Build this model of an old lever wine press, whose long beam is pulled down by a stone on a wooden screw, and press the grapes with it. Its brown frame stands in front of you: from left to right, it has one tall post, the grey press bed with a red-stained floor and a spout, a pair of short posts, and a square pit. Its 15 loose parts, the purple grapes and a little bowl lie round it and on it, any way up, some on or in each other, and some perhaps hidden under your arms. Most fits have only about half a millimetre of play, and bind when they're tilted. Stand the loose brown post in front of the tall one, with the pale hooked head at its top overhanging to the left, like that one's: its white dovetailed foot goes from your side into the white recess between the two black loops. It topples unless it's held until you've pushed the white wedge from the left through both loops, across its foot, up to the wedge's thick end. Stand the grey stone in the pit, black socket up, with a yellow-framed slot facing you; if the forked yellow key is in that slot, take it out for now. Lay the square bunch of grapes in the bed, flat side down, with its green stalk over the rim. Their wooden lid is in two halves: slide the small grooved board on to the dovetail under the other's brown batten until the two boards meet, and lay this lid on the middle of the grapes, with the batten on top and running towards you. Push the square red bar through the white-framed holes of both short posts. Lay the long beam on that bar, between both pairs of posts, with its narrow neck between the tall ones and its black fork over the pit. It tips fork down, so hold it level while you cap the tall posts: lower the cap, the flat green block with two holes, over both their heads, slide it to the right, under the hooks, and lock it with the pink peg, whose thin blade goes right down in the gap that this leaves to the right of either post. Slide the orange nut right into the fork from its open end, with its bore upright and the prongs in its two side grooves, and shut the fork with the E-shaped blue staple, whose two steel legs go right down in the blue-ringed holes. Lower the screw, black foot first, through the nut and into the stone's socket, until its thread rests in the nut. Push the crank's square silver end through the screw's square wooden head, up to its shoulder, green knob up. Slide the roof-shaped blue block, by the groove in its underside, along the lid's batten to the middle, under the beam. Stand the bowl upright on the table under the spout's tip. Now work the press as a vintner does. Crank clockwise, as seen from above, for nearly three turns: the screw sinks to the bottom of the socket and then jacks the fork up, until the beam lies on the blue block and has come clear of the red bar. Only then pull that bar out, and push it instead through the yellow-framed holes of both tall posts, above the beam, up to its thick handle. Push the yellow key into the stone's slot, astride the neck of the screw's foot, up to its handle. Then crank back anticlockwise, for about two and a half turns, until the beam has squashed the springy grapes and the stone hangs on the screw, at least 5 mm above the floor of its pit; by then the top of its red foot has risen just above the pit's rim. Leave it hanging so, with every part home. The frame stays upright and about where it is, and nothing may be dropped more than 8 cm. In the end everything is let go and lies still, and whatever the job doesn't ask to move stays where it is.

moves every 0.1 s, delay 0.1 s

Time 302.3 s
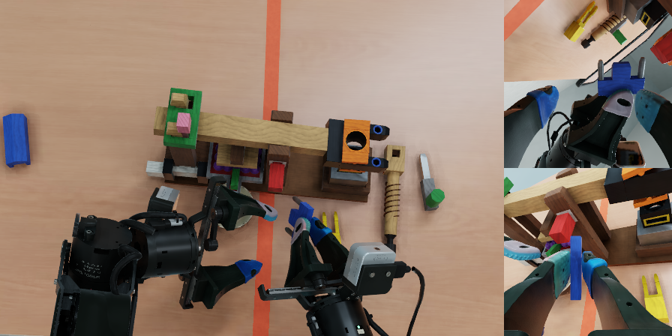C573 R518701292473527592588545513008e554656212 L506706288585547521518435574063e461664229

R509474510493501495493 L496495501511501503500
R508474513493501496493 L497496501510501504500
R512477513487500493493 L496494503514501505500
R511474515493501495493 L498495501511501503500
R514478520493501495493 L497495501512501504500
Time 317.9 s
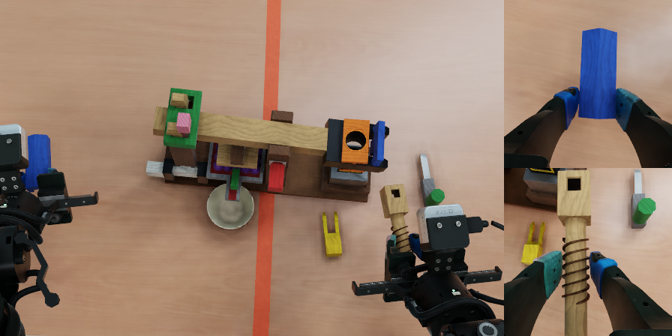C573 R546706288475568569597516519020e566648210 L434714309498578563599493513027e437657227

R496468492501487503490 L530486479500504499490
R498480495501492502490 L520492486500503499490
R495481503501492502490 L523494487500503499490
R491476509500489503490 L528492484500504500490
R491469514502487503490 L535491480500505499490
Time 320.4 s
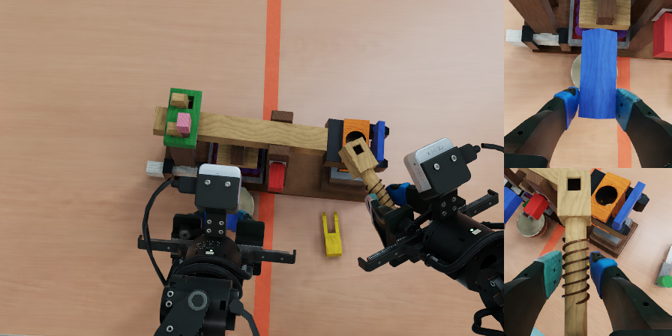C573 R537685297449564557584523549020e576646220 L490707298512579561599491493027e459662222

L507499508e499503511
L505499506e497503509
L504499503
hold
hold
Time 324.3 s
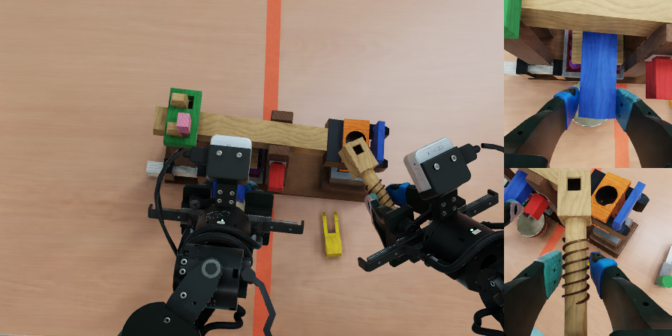C573 R537685297449564557584523549020e576646220 L492707307511576564599493492027e461664230

L500500507500499500490
L501500508
L501500508e498501510
L500500505e496501508
hold
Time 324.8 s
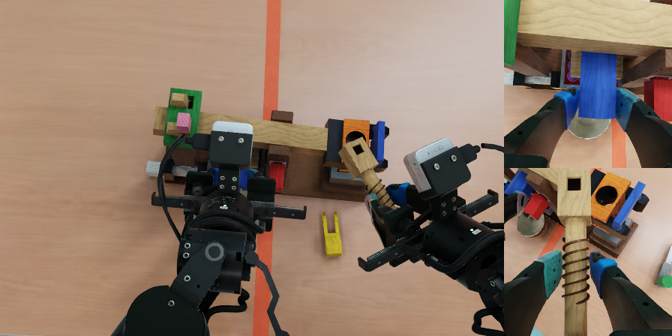C573 R537685297449564557584523549020e576646220 L493707311511576564599492493027e462665234

hold
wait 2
L501500504
L501500509
L501499508
L501500507
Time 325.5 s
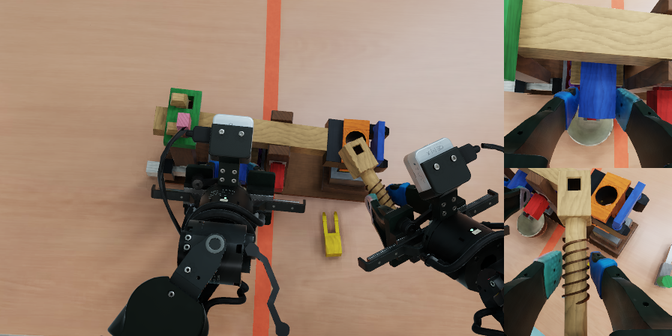C573 R537685297449564557584523549020e576646220 L493707313510576564599493493027e461665236

L501500507
L501500507
L501499508
L501500508
L500500508e497500510
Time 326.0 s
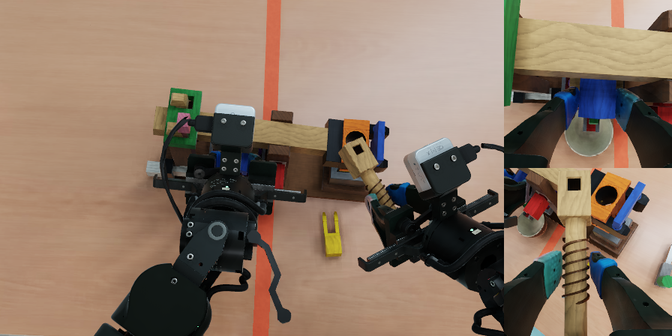C573 R537685297449564557584523549020e576646220 L493707316510576564599493492027e462665239

L500500504e497500507
L500499502
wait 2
L499500502
L497502502
L497501502
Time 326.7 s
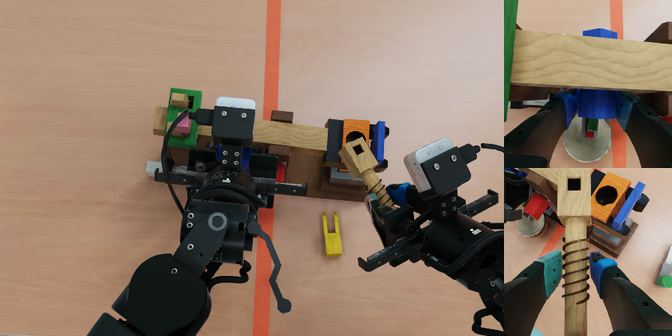C573 R537685297449564557584523549020e576646220 L494708317511577563599492493027e462665241

L498500501
L498501501
L498501501
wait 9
L498500500500499500514
L498500500500499500511
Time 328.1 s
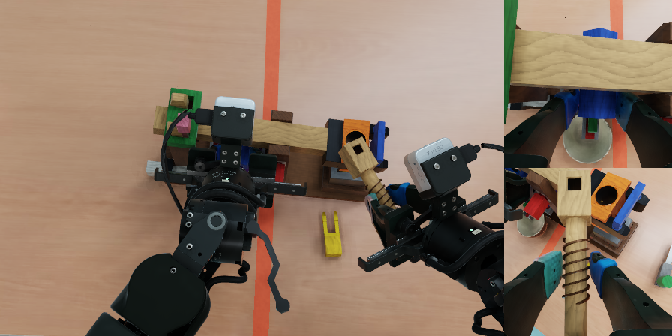C573 R537685297449564557584523549020e576646220 L493708318511577563599492492028e461665240

L499500500500500500509
L502499500
L502499500
hold
L502497486
L502496472
L502493471498506494506
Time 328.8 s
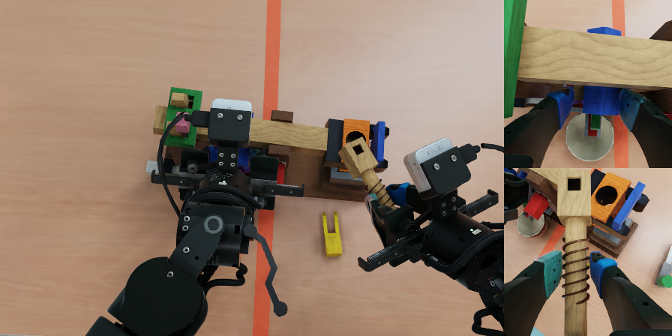C573 R537685297449564557584523549020e576646220 L493707314511576564599492493037e459665238

L502490479498510488505
L499484487499511487500
L500482489499511487500
R493505497506501505490 L502482489499512487500
R486509493511501509490 L501483489499511488500
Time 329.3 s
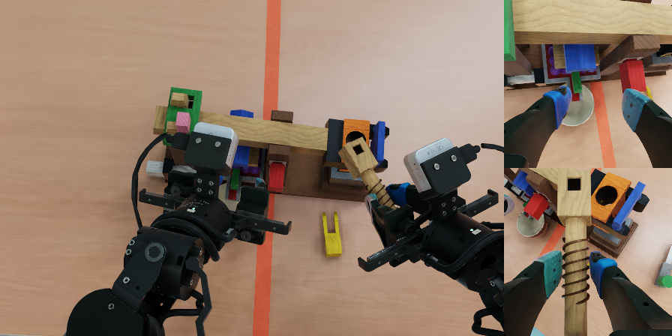C573 R537685298448562559584522550020e575646219 L495701307538573557592471475042e451663231

R482515486511501512490 L500483489499511488500
R483513487511502512490 L501483489498512487500
R484513488511502512490 L500484490498512488500
R484512489512501512490 L500484489499512488500
R484512490512501512490 L501484489499512488500
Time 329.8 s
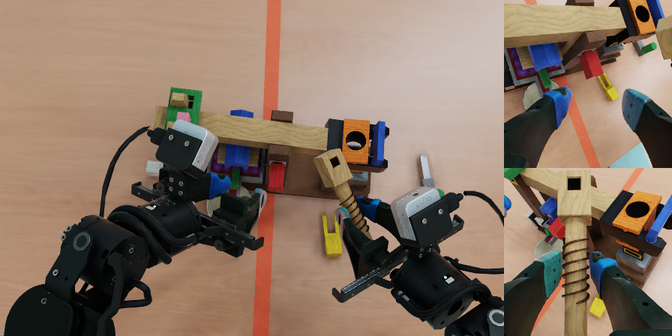C573 R528690294440531574580525555020e567650213 L498692301569559542572448455042e442660230

R483511491512502511490 L500485490498511488500
R483511492512502511490 L510494497498509491500
R484510492512501511490 L518504502499506494500
R491508495507501507490 L517504502499504496500
R490508496507501507490 L508503499499502498500
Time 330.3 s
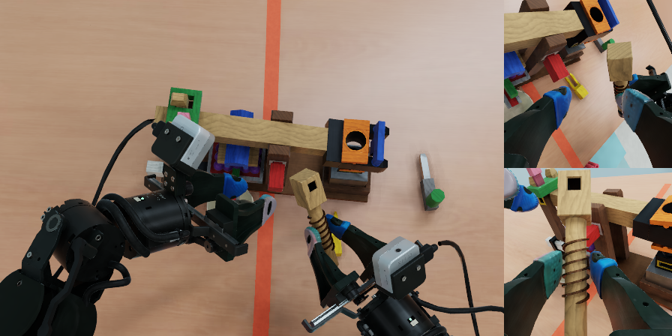C573 R521695290439506579577527558020e559654214 L503688300582548531557437447042e440660232

R488506496510501508490 L502501500
R489508495507501506490 L502501499
R492506500504501504490
R494503505503500502490
R493501506503500502490
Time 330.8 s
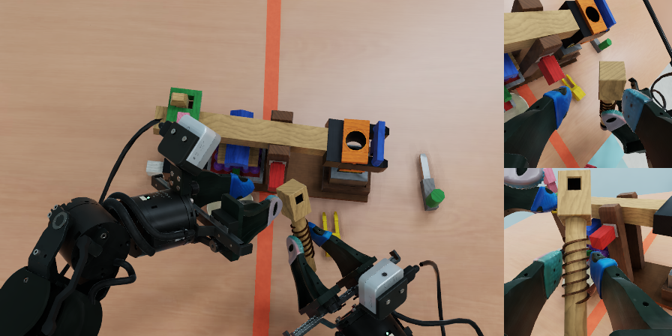C573 R516698289440489579575528560020e554658219 L504689300582548531556437447042e441660233

R494500505503501502490
R493500504502500502490
R494500504503500501490
R495500504503500501490
R497501502
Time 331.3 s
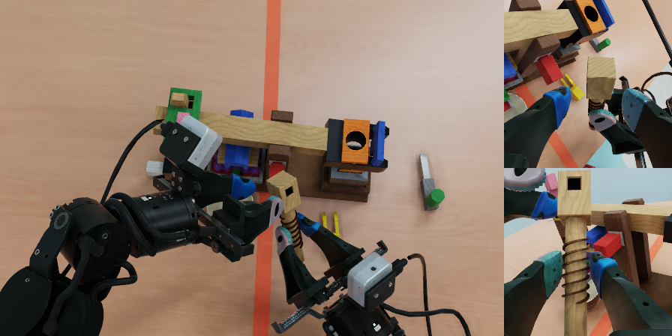C573 R513698291441484579574527562020e552660222 L504689300583547530556436447042e441660233

hold
hold
hold
L504503502
L507505504499499501500
L508506505
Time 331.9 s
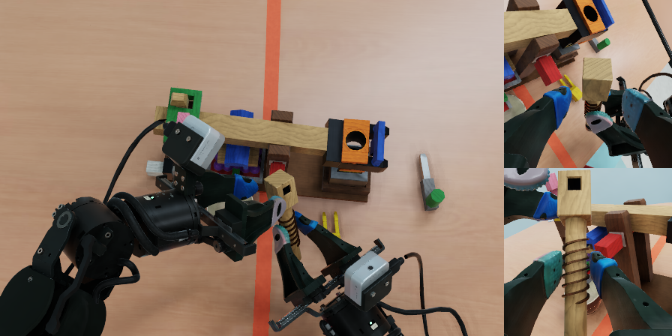C573 R513698292441483579574527562020e551661223 L506690300583548530556436448042e442661234

L505503503
L504503502
L505503503
L506504504
L504503503
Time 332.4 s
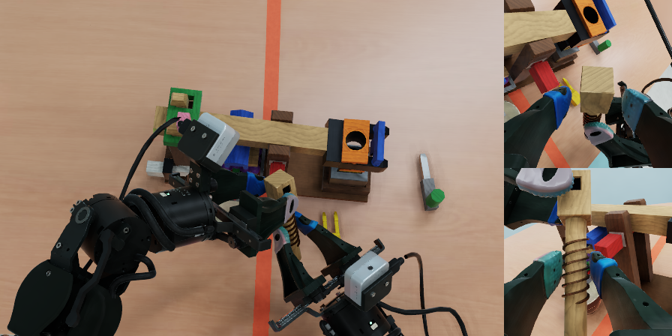C573 R513698292441483579574527562020e551661223 L509692301582548530556436448042e445662235

L503503502
L503503502
L502501502500499501460
L500500501500499501460
L500500501501500500473
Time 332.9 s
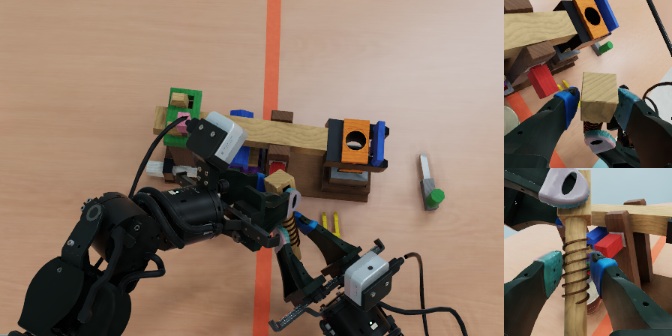C573 R513698292441483579574527562020e551661223 L510693302582549530557436449026e446662236

L499500501501500500478
L499500501500500500478
L499500501500500500478
L499499500
L500500500
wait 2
R500500499500500500517
R500500500500500500517
R500500500500500500514
hold
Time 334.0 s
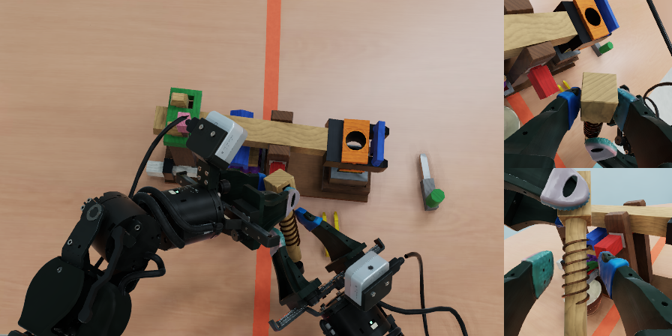C573 R513698292441483579574527562034e551661223 L510693302582549530557436449024e446662236

hold
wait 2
R504501495
R508501492
R508502492
R507502492
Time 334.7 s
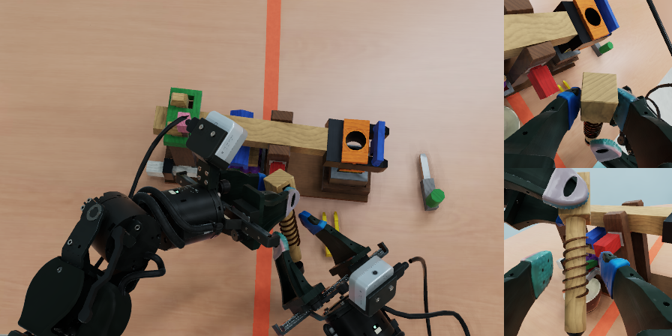C573 R514698290441483579574526562035e552661223 L510693302582549530557436449024e446662236

R506502492
R506503492
R505503493
R505504492
R505504492498500500500
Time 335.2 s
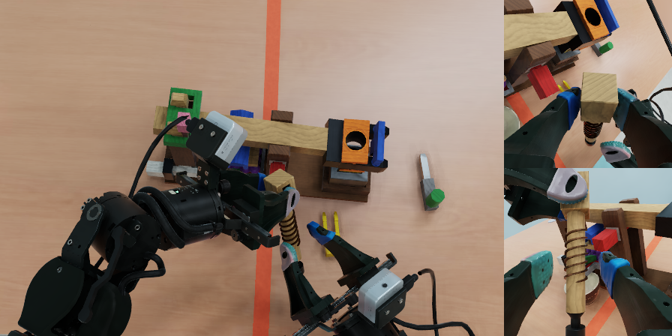C573 R516698287441482579574526562035e553660221 L510693302582549530557436449024e446662236

R504503494
R503502497
R502501499
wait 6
R503499498
R505498496501501500500
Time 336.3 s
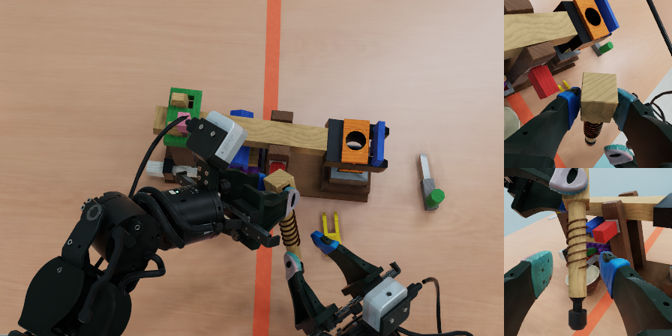C573 R517700285441484579574527561035e554659220 L510693302582549530557436449024e446662236

R517505501497505495509
R528513508492508491509
R523510507494506493505
R522509508495506493500 L504486505507503502490
R527513511492508491500 L509472509514506503490
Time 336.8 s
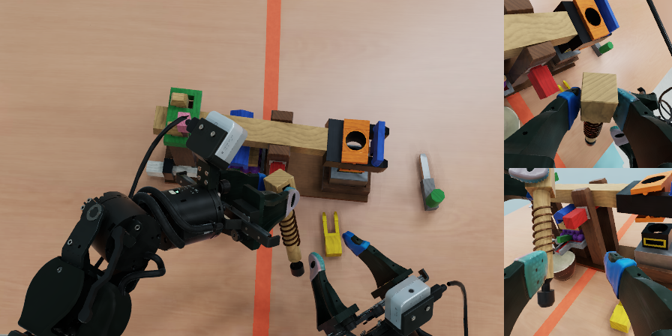C573 R526703286447497585581526552043e557657217 L510692303581549531558438447024e446662237

R523509509495506492500 L510474507512505501490
R521508508495506492500 L511475506512505501490
R525512510492507491500 L513472507514506502490
R523508509494506493500 L511473507512505500490
R524508510495507492500 L512474508512505500490
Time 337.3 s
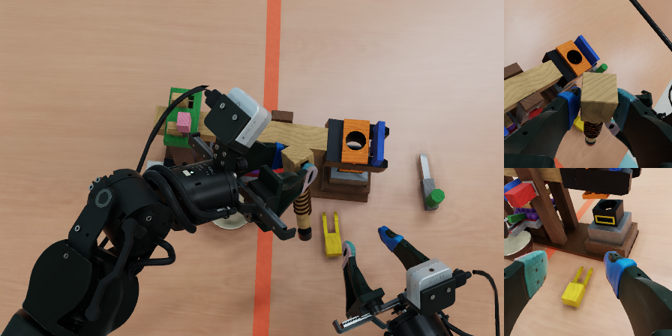C573 R537708290456513589589521541043e559656216 L514679307583544534554452431024e446663241

R528513511492508491500 L514472510514507502490
R523509509494506493500 L513475507511506501490
R524508511495506492500 L514478510512505501490
R528511514493508491500 L518478514514506502490
R523506513496507493500 L516482512511505501490
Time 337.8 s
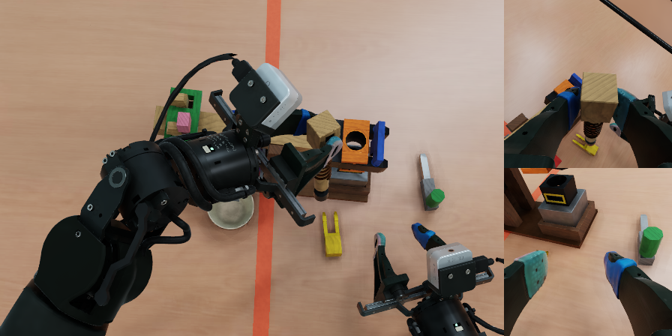C573 R548714293469531590595514528043e560656217 L520668313585539535548469418024e449663249

R520506511496506493500 L516491513510504501490
R521510510494506493500 L518498514510504501490
R522509511495506493500 L519497514509504500490
R516505509497505495500 L512499509506503501490
R510506509497503497500 L508503505504502501490
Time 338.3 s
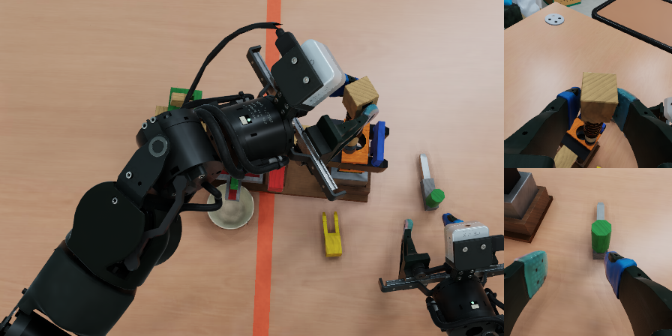C573 R557717297481542589598506518043e560657219 L528664320587534536543485411024e454662257

R505506511498502498500 L505505503
R504505512499502498500 L505505501501502500490e496497505
R502505509 L504504501e494497506
R501505508499501498500 L502504502502501500490
R500505508 L502505502
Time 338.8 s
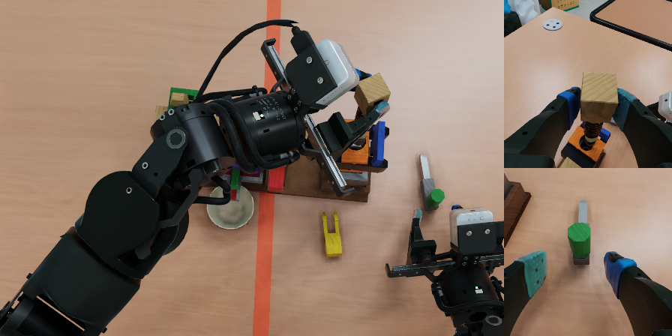C573 R560720301486545588599502515043e560658223 L531665321588532535540489409024e454661259

R500505508499501499500 L502504501
R500505507 L502504501501500501490
R499503505 L502502501
R498501503
R497500502
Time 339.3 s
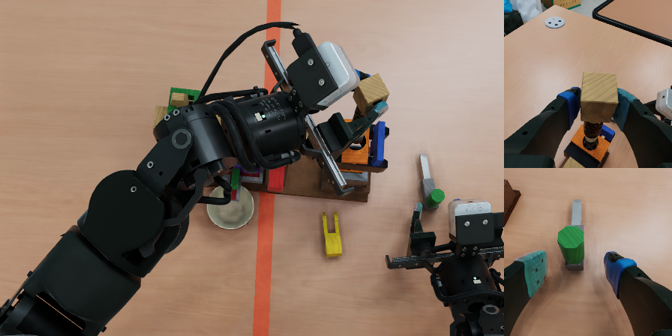C573 R561722303487547587599502514043e560659226 L531667322587533536541490409024e454661260

R498500502
R498499502
R498499502
R498499502
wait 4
L499504499500500500508
L498508499
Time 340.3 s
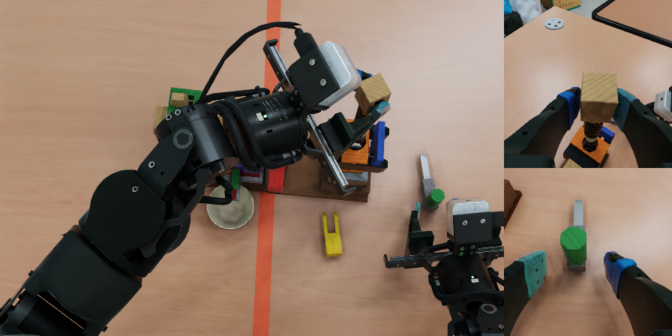C573 R561722303487547587599502514043e559659226 L532667322588532536541491409024e454661260

L498511499
L499512498
L499512497
L499511498e494498501
L499511498e494498502
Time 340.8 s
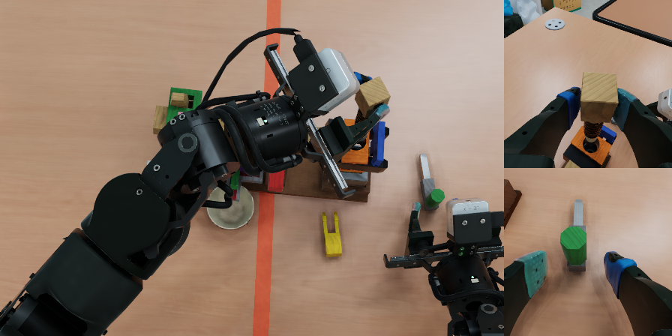C573 R561722303487547587599502514043e559659226 L532670321588531535540491409024e453661259

L498511499
L500507500
L500508500
L500510500
L499510500
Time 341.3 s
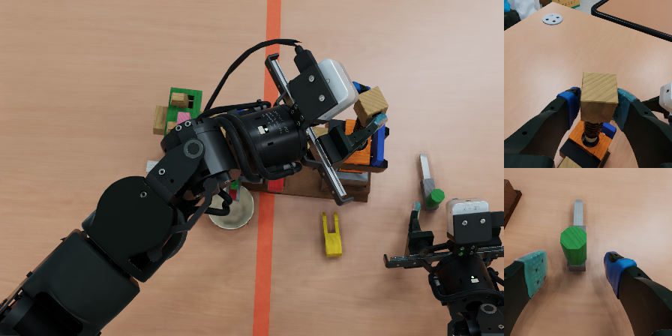C573 R561722303487547587599502514043e559659226 L532674322588532536540491409024e452661259

L499511499
L500512499
L500509499
L499509499
L500508498
